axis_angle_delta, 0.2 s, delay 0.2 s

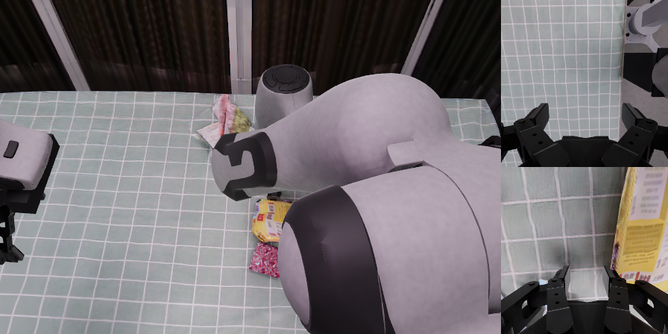R 541 -98 35, 0 1 -100, -100 3 0, 40. L 318 245 290, -5 1 -100, -100 0 5, 85. Camera 84 -80 887, 50 3 -86, 7 -100 0

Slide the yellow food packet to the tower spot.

right position: -0.2 -1.4 5.2; rotation: -0.33 -0.94 -0.05 0.2; gripper: 4.0
